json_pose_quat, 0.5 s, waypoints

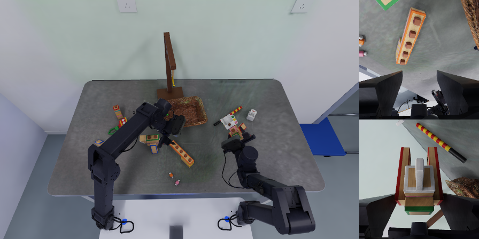R 363 -300 153, 99 -1 -14, -10 68 -73, 63. L 328 -9 163, -8 -51 -85, 87 -46 19, 50. Camera -92 -8 955, 56 -2 -83, -3 -100 1
{"right": {"position": [0.363, -0.300, 0.153], "rotation": [0.598, -0.302, 0.693, -0.265], "gripper": 0.063}, "left": {"position": [0.328, -0.009, 0.163], "rotation": [0.211, 0.837, 0.476, -0.167], "gripper": 0.050}}

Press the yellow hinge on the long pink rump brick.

{"right": {"position": [0.363, -0.299, 0.153], "rotation": [0.598, -0.301, 0.693, -0.265], "gripper": 0.022}, "left": {"position": [0.290, -0.051, 0.075], "rotation": [0.139, 0.866, 0.327, -0.352]}}
